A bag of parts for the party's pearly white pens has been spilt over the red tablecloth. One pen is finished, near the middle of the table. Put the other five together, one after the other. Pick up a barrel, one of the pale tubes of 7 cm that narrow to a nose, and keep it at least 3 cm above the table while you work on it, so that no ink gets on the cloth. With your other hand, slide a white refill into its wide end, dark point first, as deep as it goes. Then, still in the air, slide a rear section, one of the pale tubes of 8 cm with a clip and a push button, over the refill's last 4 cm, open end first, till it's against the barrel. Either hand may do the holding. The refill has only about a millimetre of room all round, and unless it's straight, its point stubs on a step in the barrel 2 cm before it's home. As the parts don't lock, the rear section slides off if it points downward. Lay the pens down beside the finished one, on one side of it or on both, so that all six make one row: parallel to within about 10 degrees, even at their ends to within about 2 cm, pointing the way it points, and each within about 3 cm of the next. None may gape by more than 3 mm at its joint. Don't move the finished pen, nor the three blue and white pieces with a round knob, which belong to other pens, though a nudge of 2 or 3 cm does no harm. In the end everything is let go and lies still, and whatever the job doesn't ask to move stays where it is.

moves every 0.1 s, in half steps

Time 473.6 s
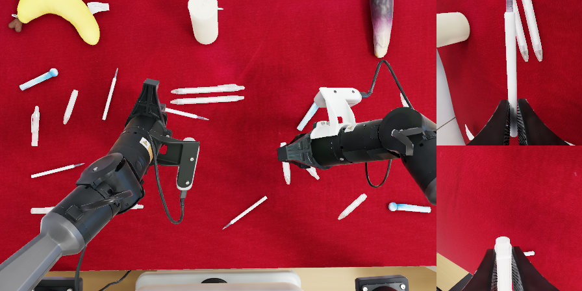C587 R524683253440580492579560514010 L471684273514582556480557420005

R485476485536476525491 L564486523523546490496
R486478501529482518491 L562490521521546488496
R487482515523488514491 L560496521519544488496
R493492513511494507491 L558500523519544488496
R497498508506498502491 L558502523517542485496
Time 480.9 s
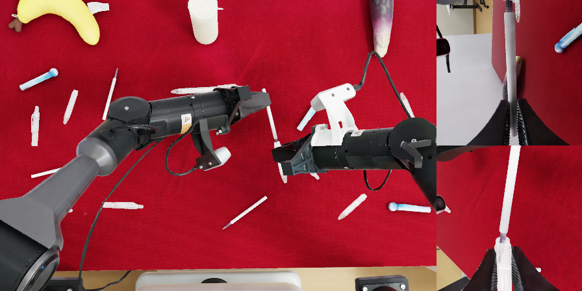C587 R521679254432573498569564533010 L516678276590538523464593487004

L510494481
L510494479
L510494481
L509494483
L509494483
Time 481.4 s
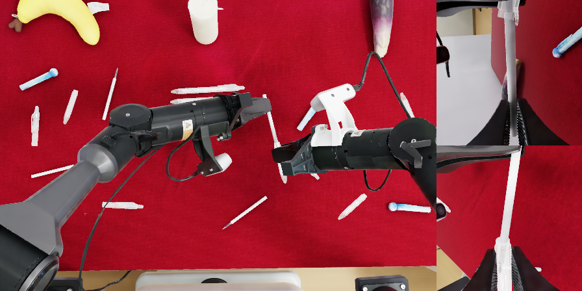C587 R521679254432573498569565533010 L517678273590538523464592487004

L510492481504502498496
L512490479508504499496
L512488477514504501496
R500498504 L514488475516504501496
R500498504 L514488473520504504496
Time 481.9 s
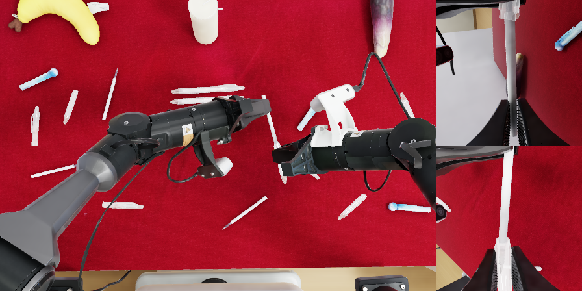C587 R521679253432573498569565533010 L516677273588538528463593492004

R500498504 L516488471522506504496
R500498504 L512488477522504504496
R500498504 L509488483522502504496
R500496502 L507490483518502503496
L507492485516500503496
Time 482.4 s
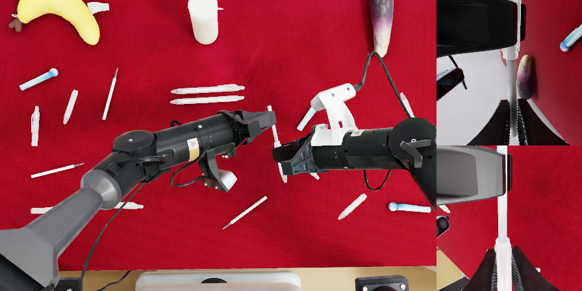C587 R521679254432574499569564533010 L519675268588537531459591508004

L507494487510500501496
L505498484
L505498484
L505500482
L505498488
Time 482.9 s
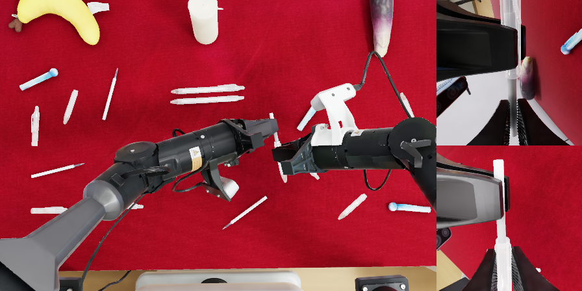C587 R521679254432574499569564533010 L519675265587537532458590510004

L507498489
L507498487
L505498488
L505498486
L505498484
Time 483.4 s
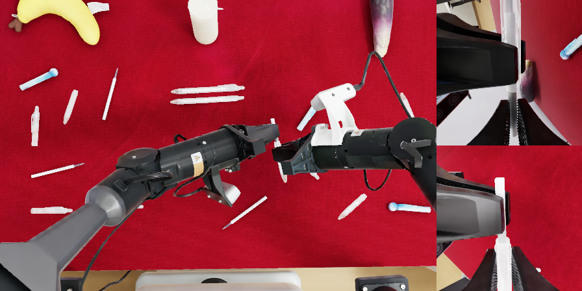C587 R521679254432574499569564532010 L520676263587537532458590510004

L505498488
L505498488
L507498487
L507498487
L509498489
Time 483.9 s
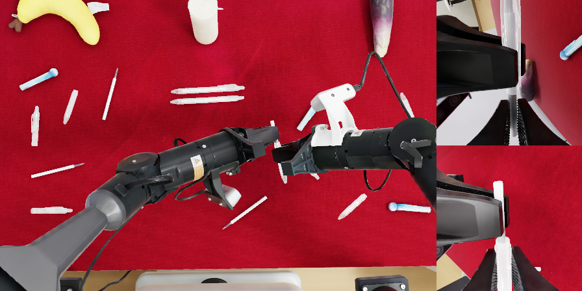C587 R521679254432574498569564533010 L520676262587537534458590510004

L507498489
L507500489
L507500489
L507500489
L507500491
L507500491
L507500491
L507498493
L505498492
L505500492
L504498494
L504500494
L504500494
L504498494
L504498496
L504500496
L502498502
L499496510
L501496510500502498522
L501496510500500498522
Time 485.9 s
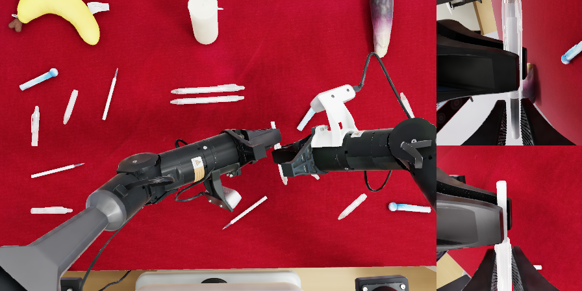C587 R521679253432574498569565533010 L521676261588536531459591511016

L499496512502500500515
L490500521
L490498521
L490500523
L490500521
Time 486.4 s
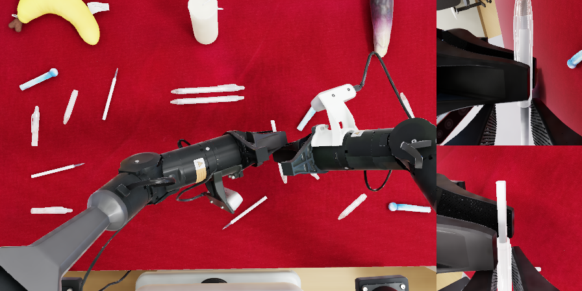C587 R521679254432574499569564532010 L522675260589535530460591512024

L469496512
L448490502500494502500
L433496507496486506500
L428500518491478509500
R497488486500506506491 L423512536485466515500
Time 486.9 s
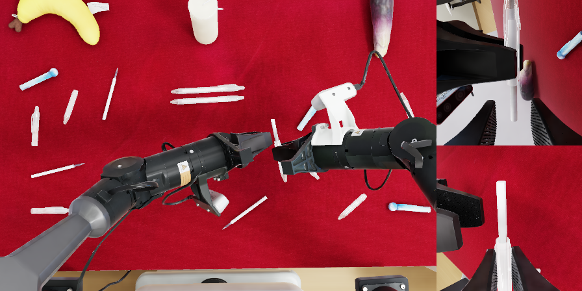C587 R521678254432573499569564533010 L514674260586538533457590509024

R494474475499512510491 L414524545480458518500
R491458459499520516491 L406532547476452520500
R492450447496526520491 L402536544474450520500
R492446449494532524491 L399538536474448520500
R496446455492534525491 L397538530472450520500
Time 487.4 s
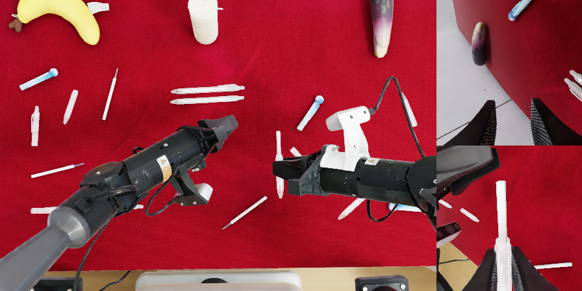C587 R520668248424564512565572523010 L499679267569554548446583484024

R498460480492526521491 L396540520470450520500
R500474498493516513491 L397540512470450518500
R502490504495508508491 L396540502468452518500
R502498500496504504491 L396540494468452518500
L397540484466452517500
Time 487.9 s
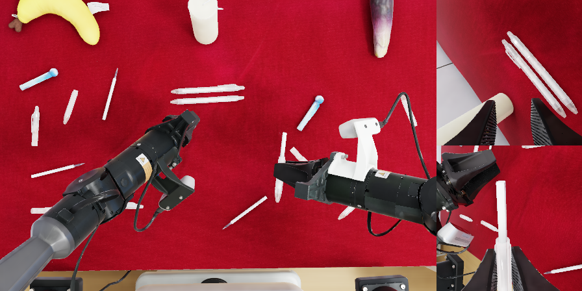C587 R519663247421559518561578515010 L482686267547571553446570454024

R500502494 L400542476466454517500
R500502494 L402540466465454515500
R500502494 L403540460463454513500
R501502492 L406538448461456513500
R499502492 L411538441461458513500
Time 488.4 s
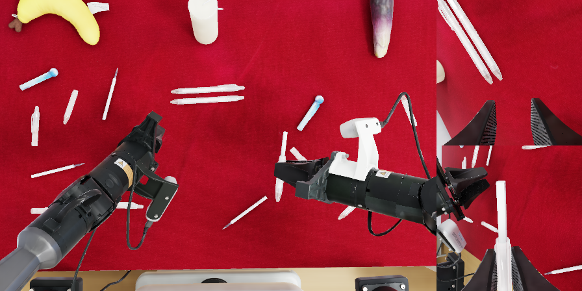C587 R519663247421558519561578515010 L466693260525585546456553427024

R499502492 L417536431459460513500
R498502494 L420534427459460513500
L440522445469470510500
L445522439469470510500
L446522429467468509500
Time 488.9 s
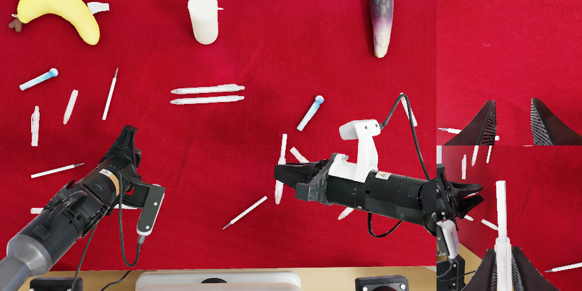C587 R519663247421558518561578514010 L456698250511594532469533411024

L453518440471472508500
L453518432469472508500
L456518430467472505500
L459516432469474506500
L465516435471476506500
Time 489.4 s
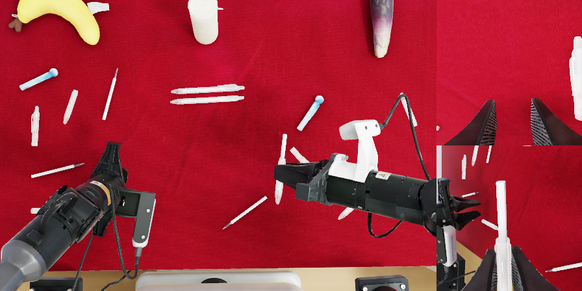C587 R519663247421558518561578514010 L450700240505598518481518403024

L471514441475480506500
L472512446478480504500
L476510452480482504500
L477508456482484505500
L481506466486488503500
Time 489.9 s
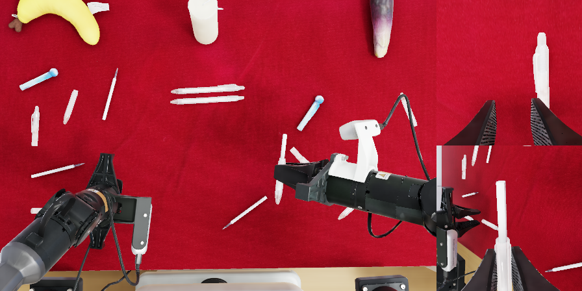C587 R519663247421558518561578514010 L447702233501600507490508401024

L482508468486490503500
L484510469488490503500
L482514468486492503500
L483516466486490503500
L484516469488492503500
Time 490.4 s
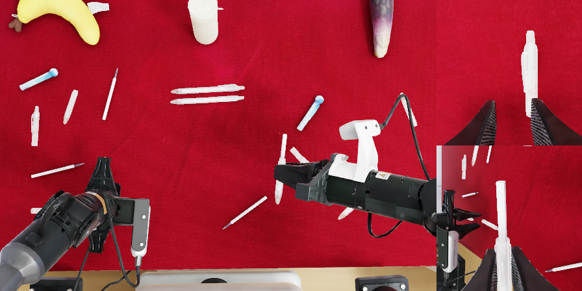C587 R519663247421558518561578514010 L446703230501600504493504400024

L486514473488492503500
L488510479490494503500
L488508481492494501500
L489506483492494501500
L489506481492494501500
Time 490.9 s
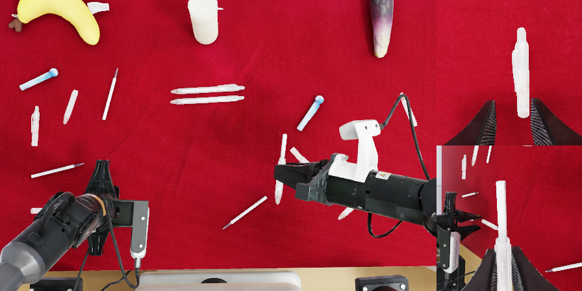C587 R519663247421558518561578514010 L445704229500600502495502400024

L491504485494496502500
L493504489
L495502494
L496502496
hold
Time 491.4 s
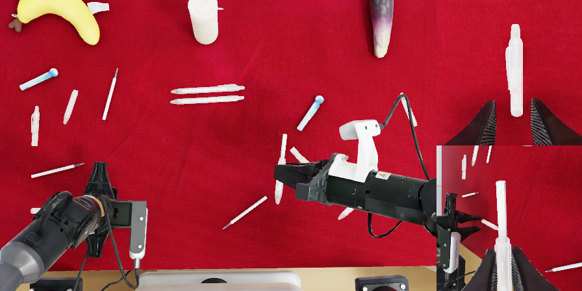C587 R519663247421558518561578514010 L444705228500600500497500400024

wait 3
L498512498
L496524494
L498532496
L502536502
L504532506
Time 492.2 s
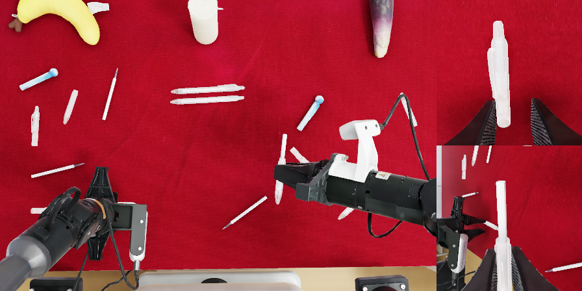C587 R519663247421558518561578514010 L443710225499600497496497400024

L503528508
L503518510
L502514506
L501506508
L501502508
